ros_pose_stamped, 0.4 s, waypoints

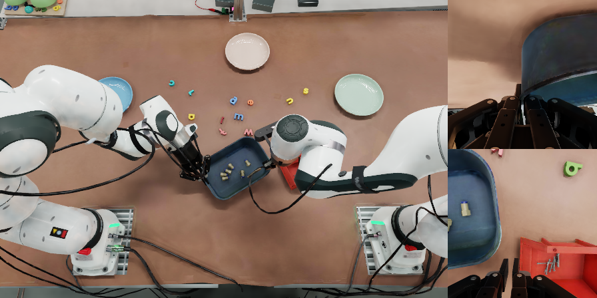R 212 -126 112, 5 -9 -99, 38 -92 11, 11. L 164 140 58, -60 -45 -66, 49 -86 14, 5. Camera -50 57 1034, 33 1 -94, -1 -100 -2
right_pose: {position: {x: 0.2120, y: -0.1257, z: 0.1121}, orientation: {x: 0.979, y: 0.195, z: 0.017, w: 0.052}}
right_gripper: {position: 0.0108}
left_pose: {position: {x: 0.1642, y: 0.1398, z: 0.0581}, orientation: {x: 0.888, y: 0.207, z: -0.375, w: 0.169}}
left_gripper: {position: 0.0050}

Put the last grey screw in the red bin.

right_pose: {position: {x: 0.2021, y: 0.0148, z: 0.0941}, orientation: {x: 0.985, y: 0.171, z: -0.003, w: 0.002}}
left_pose: {position: {x: 0.1641, y: 0.1397, z: 0.0581}, orientation: {x: 0.888, y: 0.208, z: -0.375, w: 0.169}}
left_gripper: {position: 0.0001}
